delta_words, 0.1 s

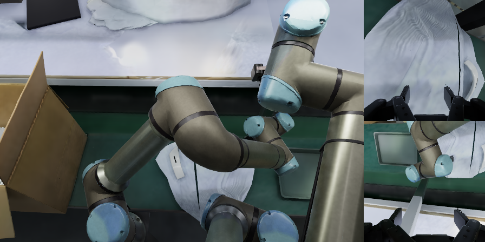R 253 561 478, 17 93 33, -98 17 5, 87. L 186 1060 453, -54 83 -12, -84 -54 -2, 61. Camera 1167, -3 85 53, 100 4 0

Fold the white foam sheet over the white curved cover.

R right 0 L right 73 down 16 near 4 tipright 2 open 7
